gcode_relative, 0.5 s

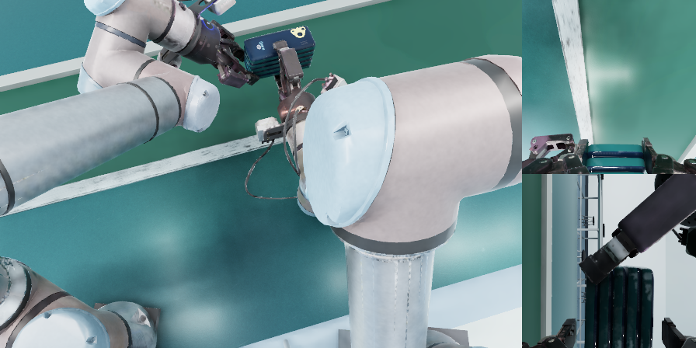R 558 21 215, 94 34 0, 0 0 100, 87. L 550 83 192, 22 -60 -77, 94 35 0, 58. Camera 77 -2 765, 38 6 -92, 9 -100 -3

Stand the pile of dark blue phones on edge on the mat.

T1 G91 G1 X0.6 Y-0.3 Z0.3 A-0.3 B0.0 C0.0 S47.2
T2 G91 G1 X0.2 Y-0.1 Z0.3 A0.0 B0.0 C0.0 S40.1
